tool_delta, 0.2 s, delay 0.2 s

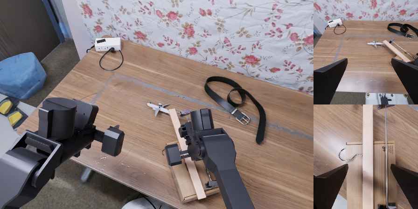R 121 664 271, -9 93 35, 97 1 24, 86. L -145 493 280, 28 63 73, 93 0 -36, 86. Camera 783, 1 82 57, 100 -1 0

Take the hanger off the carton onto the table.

R487498520500500500462
